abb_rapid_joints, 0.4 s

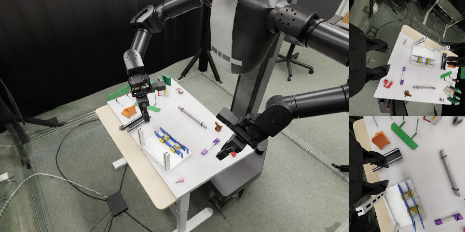R joints -65 -34 92 -70 34 -34 58, 433 -162 86, -2 7 -100, 23 97 6, 46. L joints -36 88 -69 -128 39 35 -24, 300 270 172, 15 -40 -91, -94 -34 0, 41. Camera 788 645 964, -40 -59 -70, -83 56 0
T_ROB_R: MoveAbsJ [-64.5,-34.5,91.6,-70.4,33.8,-33.6,57.6], vmax, fine, tool0;
T_ROB_R: g_MoveTo 45.6;
T_ROB_L: MoveAbsJ [-36.2,87.6,-68.7,-128.3,38.8,35.0,-24.0], vmax, fine, tool0;
T_ROB_L: g_MoveTo 41.2;

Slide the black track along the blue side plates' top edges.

T_ROB_R: MoveAbsJ [-69.3,-31.1,97.1,-59.8,49.1,-50.3,42.1], vmax, fine, tool0;
T_ROB_R: g_MoveTo 66.1;
T_ROB_L: g_MoveTo 41.7;
